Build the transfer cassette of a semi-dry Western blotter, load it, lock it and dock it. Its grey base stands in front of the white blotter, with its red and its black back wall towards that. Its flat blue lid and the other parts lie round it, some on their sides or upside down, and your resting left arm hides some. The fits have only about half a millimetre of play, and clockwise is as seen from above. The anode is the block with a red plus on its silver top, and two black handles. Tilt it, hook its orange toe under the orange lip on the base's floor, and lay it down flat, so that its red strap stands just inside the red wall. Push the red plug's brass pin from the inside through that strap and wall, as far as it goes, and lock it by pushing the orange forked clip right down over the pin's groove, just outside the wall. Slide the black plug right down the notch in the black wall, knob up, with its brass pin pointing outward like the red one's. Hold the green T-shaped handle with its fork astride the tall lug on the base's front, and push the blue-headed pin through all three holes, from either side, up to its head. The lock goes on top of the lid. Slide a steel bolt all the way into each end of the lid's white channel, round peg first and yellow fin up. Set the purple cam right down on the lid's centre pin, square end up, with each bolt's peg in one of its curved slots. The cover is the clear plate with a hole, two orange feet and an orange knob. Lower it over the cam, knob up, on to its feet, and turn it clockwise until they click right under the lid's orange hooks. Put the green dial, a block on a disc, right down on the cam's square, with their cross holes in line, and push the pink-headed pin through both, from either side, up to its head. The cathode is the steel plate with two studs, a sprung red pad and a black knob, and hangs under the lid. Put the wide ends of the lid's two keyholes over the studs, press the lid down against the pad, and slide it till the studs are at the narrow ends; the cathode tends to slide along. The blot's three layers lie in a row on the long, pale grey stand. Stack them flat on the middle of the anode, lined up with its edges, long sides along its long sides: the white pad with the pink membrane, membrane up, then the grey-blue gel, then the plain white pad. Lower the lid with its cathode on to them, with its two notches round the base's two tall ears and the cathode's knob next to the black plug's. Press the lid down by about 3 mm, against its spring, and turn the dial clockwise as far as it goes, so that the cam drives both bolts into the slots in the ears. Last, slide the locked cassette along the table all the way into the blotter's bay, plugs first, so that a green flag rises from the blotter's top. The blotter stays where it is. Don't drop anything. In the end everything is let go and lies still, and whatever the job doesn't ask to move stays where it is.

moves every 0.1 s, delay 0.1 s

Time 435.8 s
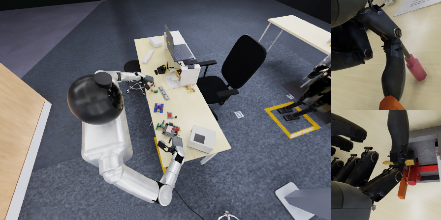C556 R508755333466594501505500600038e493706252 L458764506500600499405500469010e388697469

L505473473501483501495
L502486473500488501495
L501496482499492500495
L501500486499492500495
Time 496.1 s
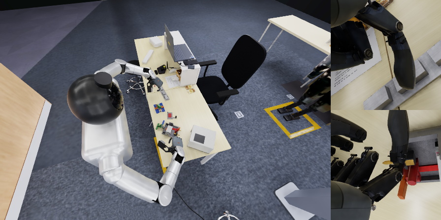C556 R508755333466594501505500600038e493706252 L473745474474596509407473525042e403679480

L497499515501495502500
L497498515501495502500
L498499511501497501500
L498499511501497501500
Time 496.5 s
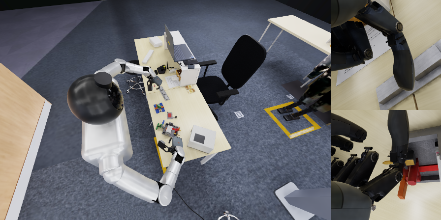C556 R508755333466594501505500600038e493706252 L472745480470595509407469518041e402678480

L497499513502496502500
L496498515502495502500
L497498515502495502500
L497499516501495502500
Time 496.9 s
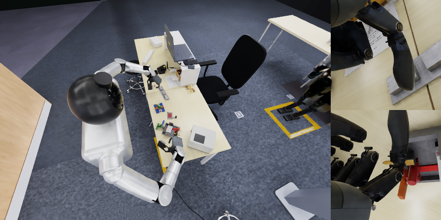C556 R508755333466594501505500600038e493706252 L470745485467594509407466512041e402678480

L497499515501495502500
L498499511501497501500
L498500511501497501495
L497501513502496502495
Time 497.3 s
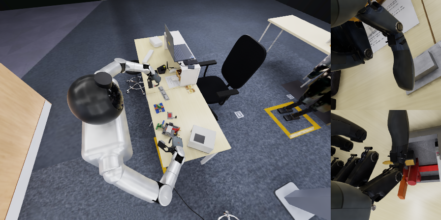C556 R508755333466594501505500600038e493706252 L469745490464593508407463506040e403677480

L497501514502496502500
L497501513502496502500
L497502513501496503500
L498502511501496502500
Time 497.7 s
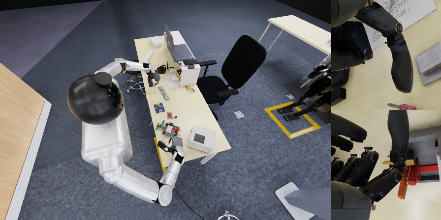C556 R508755333466594501505500600038e493706252 L467745496460591508408460499036e404677480

L498502510501496502495
L497504512501496502495
L497505513502497502500
L498504512502497502500
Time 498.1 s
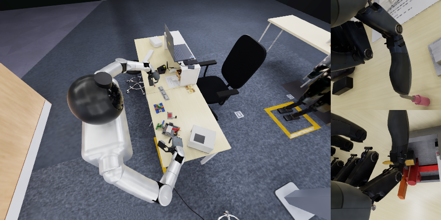C556 R508755333466594501505500600038e493706252 L466746501457590507410457493031e406677480

L499504510501496502500
L499503509501497502500
L498504508501498501500
L498504508501498501500
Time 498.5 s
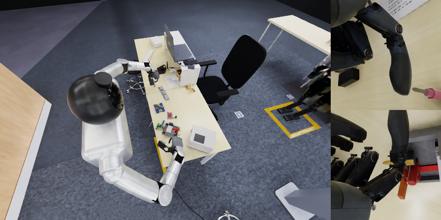C556 R508755333466594501505500600038e493706252 L465748506454588506412455488031e408678479

L498504507501498501500
L500503506500498501500
L499502505500498501500
L500502505
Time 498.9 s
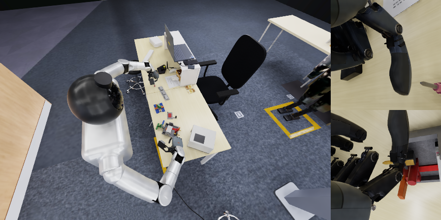C556 R508755333466594501505500600038e493706252 L463749509452588505413453485031e410678478

L500502505501499501500
L500502504
L500502503501499501500
L500502503
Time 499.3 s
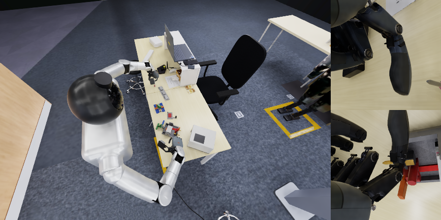C556 R508755333466594501505500600038e493706252 L463750511451587505414452483031e412678478

L500502503500499500500
L500502503
L500502503501499501500
L500501502
